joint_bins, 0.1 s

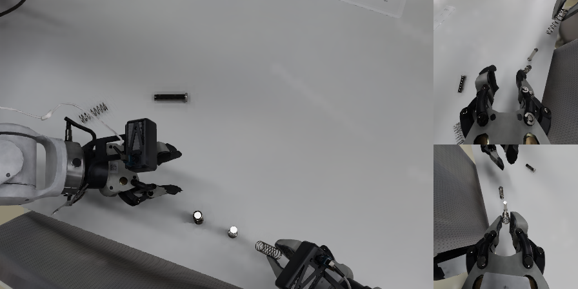R joints -64 -24 33 -112 -49 -25 6, 317 -90 113, 26 84 -47, 96 -30 -1, 16. L joints 67 -39 -41 -100 55 -27 -8, 383 101 99, 35 -80 -49, -92 -39 -2, 40. Camera 237 -25 926, 25 9 -96, 34 -94 0

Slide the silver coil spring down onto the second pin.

127 128 127 128 127 131 128 0 129 128 128 128 127 130 128 86
